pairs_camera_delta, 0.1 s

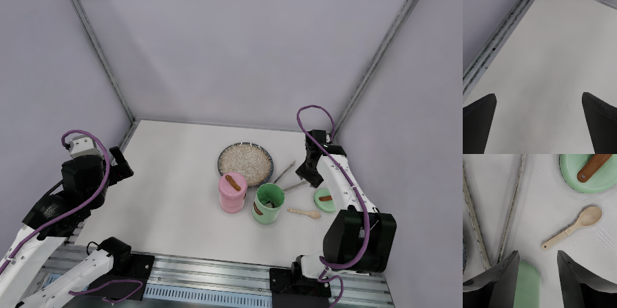R 296 101 785, 35 32 88, 65 59 -47, 41. L -385 40 646, -34 -49 80, 93 -33 19, 89. Camera 834, 2 -62 -78

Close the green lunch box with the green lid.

R: position x=+79 y=+30 z=+29 rotation rx=+1.6 ry=+18.7 rz=+15.3 grip=+1 | L: position x=+0 y=+0 z=+0 rotation rx=+0.1 ry=+0.0 rz=+0.0
